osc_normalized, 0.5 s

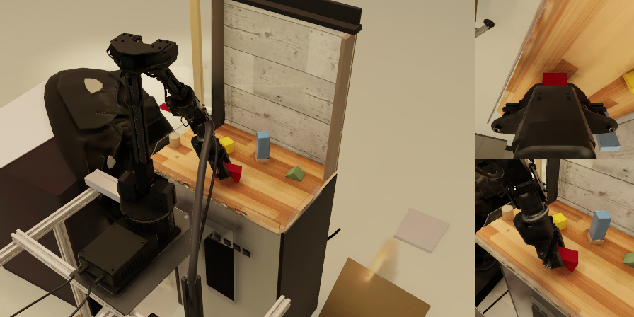R 228 -16 38, 15 -35 -92, 86 50 -5, 29. Camera -514 -550 798, 65 44 -62, 56 -83 0

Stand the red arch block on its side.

[0.057, -0.075, 0.099, 0.473, 0.215, -0.108, 0.56]
